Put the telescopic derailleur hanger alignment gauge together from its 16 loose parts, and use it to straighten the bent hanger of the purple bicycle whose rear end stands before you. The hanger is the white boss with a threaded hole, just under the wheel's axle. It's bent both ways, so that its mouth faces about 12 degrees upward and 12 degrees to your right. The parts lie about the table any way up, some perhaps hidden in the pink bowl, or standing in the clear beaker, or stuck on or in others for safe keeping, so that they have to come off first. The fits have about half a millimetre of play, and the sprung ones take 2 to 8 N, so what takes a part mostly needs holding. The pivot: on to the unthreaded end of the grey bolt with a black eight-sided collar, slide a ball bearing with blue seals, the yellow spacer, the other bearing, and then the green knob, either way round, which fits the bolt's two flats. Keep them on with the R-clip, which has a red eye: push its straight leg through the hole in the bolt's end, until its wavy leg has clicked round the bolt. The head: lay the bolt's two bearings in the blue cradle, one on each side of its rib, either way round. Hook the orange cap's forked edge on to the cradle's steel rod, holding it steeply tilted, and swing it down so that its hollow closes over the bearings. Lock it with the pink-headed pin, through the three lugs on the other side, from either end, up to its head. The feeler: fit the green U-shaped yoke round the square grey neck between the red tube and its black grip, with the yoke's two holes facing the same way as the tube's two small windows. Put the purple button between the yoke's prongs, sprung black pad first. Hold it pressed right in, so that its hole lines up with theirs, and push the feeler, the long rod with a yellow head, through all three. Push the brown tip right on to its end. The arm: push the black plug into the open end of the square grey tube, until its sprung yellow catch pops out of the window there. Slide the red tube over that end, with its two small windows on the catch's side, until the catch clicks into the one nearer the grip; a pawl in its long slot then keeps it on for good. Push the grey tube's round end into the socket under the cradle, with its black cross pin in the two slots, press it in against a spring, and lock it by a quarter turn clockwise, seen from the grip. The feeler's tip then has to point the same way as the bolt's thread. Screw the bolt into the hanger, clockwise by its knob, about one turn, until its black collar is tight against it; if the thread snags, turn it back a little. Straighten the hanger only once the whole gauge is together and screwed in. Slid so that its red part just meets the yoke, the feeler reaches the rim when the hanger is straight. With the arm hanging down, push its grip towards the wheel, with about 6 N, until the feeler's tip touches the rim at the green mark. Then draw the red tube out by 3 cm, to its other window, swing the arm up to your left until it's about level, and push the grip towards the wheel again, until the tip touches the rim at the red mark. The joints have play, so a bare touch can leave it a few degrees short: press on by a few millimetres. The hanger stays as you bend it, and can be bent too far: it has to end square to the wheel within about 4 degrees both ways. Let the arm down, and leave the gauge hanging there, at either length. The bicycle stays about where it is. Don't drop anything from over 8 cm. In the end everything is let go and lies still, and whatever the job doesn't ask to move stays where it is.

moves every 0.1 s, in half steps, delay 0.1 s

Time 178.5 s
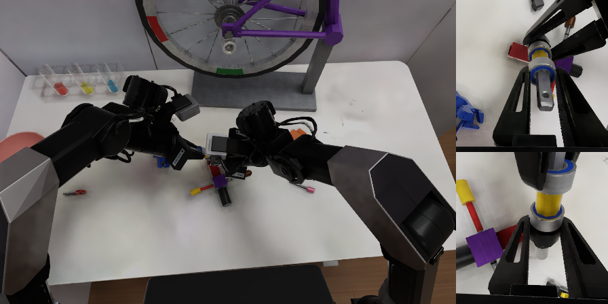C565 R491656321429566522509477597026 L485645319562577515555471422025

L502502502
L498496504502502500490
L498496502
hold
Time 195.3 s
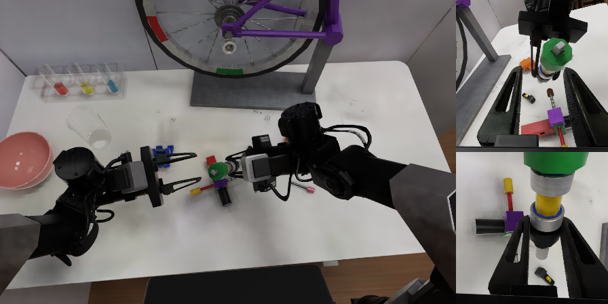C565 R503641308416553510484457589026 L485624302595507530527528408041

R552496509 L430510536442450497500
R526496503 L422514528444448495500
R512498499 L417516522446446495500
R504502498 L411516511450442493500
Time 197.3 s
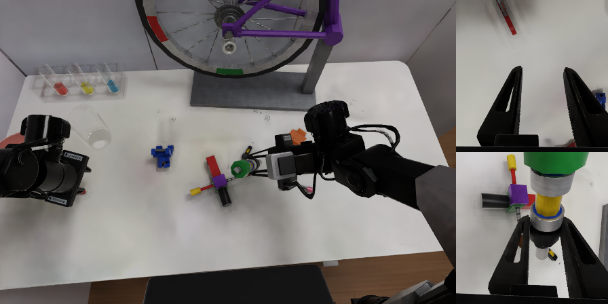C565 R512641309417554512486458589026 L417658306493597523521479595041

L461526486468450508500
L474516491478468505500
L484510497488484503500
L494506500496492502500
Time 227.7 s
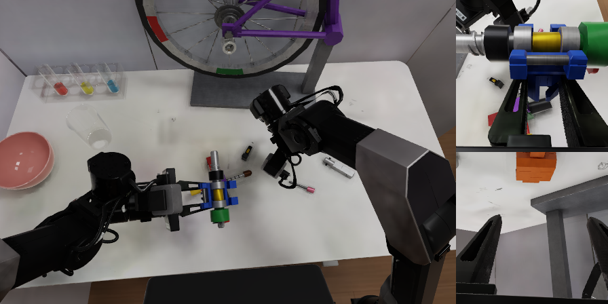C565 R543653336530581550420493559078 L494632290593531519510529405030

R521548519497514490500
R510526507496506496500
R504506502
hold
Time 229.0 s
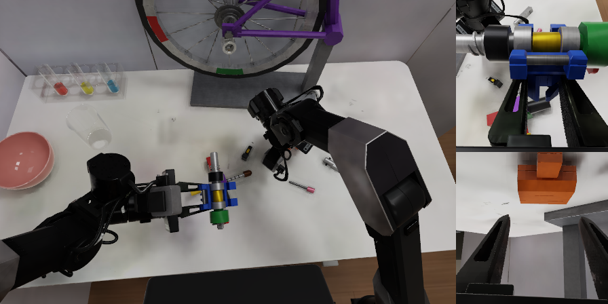C565 R548664342540579546425499566062 L494632289593531519509529405030

R508522504
R506518502
R506518502
R506518504
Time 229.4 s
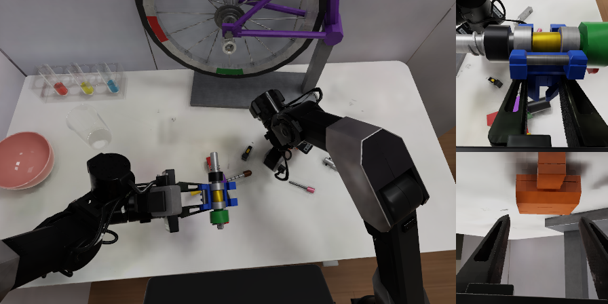C565 R549667343540579546425500566062 L494632289593531519509529405030

R506516504
R504512502
R502508500
R500506498498500500460
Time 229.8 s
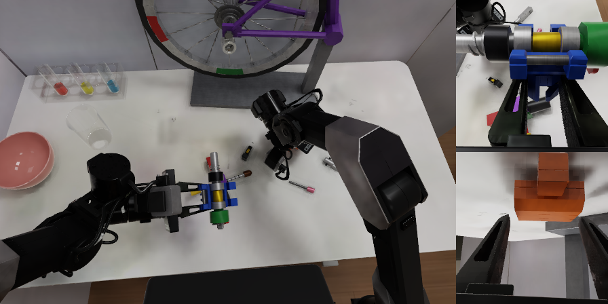C565 R550668344541579546425500567062 L494632289593531519509529405030

R500506498498500500460
R500504500498498500460
R500504500500498500471
R500502500500500500485
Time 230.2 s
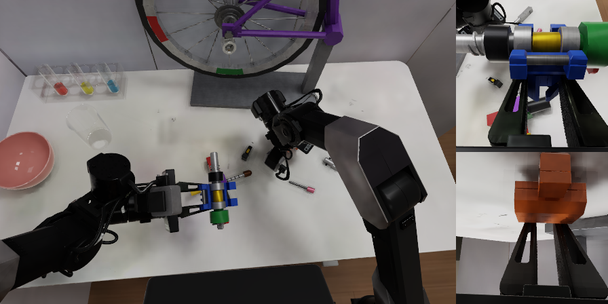C565 R549669344540579546425500566008 L494632289593531519509529405030

hold
hold
hold
hold
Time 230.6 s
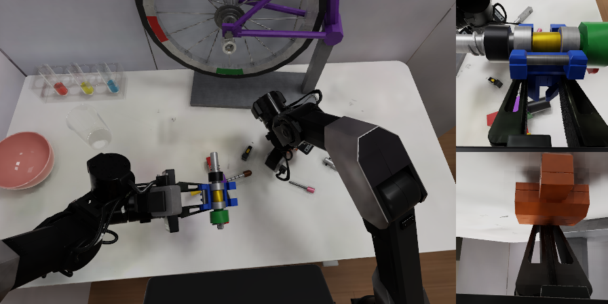C565 R550669344541579545425501566000 L494632289593531519509529405030

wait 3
R500500500500500500540
R500500500500500500540
R500500500500500500540
R500500500500500500531
R500500500500500500518
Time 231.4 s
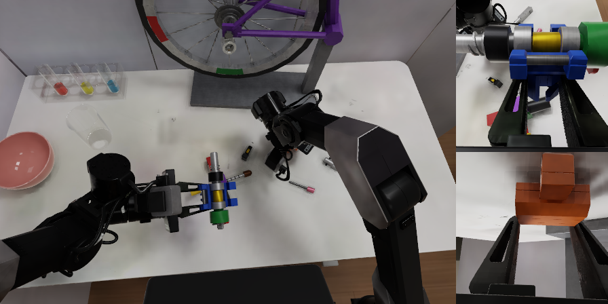C565 R550669344541579545425501566050 L494632289593531519509529405030

R500500500500500500506
hold
hold
hold
R494488498502500500514
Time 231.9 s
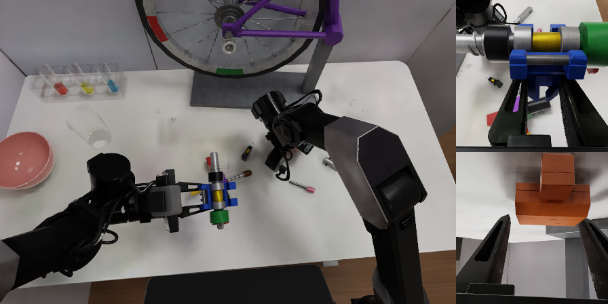C565 R550669344541579545425501566061 L494632289593531519509529405030

R490478495502500502514
R487462489502500502510
R483452483
R481452485
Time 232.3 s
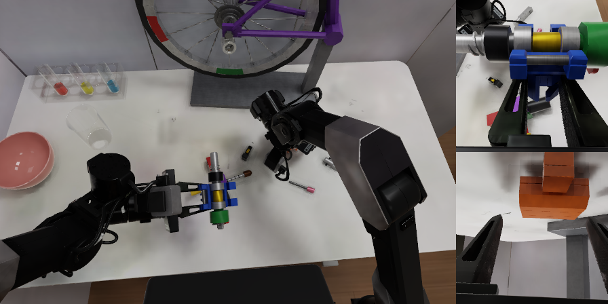C565 R549667342541580544425502567076 L494632289593531519509529405030

R485458489
R492476496
R496488500
R500494500
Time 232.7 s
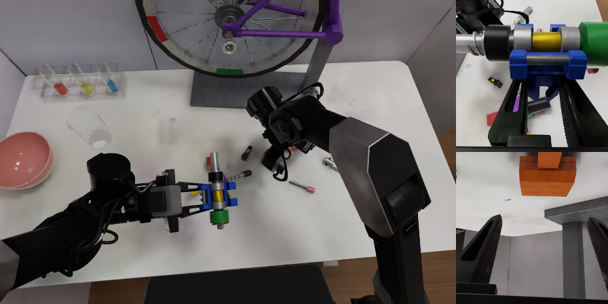C565 R546661340540580545425500566077 L494632289593531519509529405030

hold
hold
R506512502500500498484
R510526505500500496484
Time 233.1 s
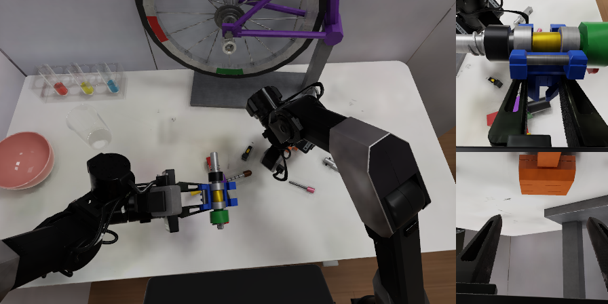C565 R546661341540580545425500566074 L494632289593531519509529405030

R510524503500500496492
R510524501
R510526505
R510526505
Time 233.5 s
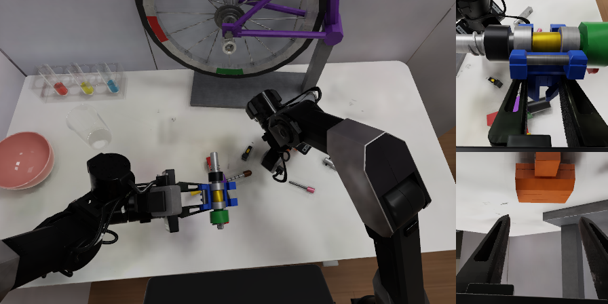C565 R547664341540579547425499566062 L494632289593531519509529405030

R508524502
R508520502
R508518504
R510516505
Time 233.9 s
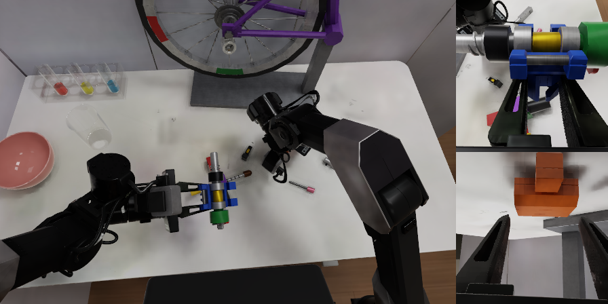C565 R548667342540579547425499566062 L494632289593531519509529405030

R510516505
R508512502
R506508502
R504506500498500500460
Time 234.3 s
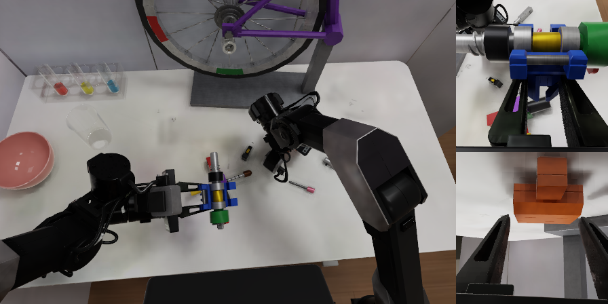C565 R549669343541579547425500566062 L494632289593531519509529405030

R504504500498500500460
R504504500498500500460
R502504500498500500460
R502504500500500500460
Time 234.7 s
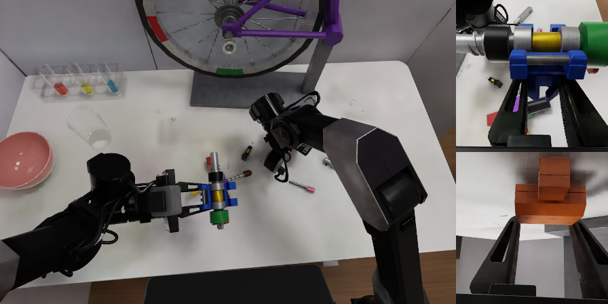C565 R549669343541579546425500566043 L494632289593531519509529405030

R502504500500500500460
hold
hold
R502504498
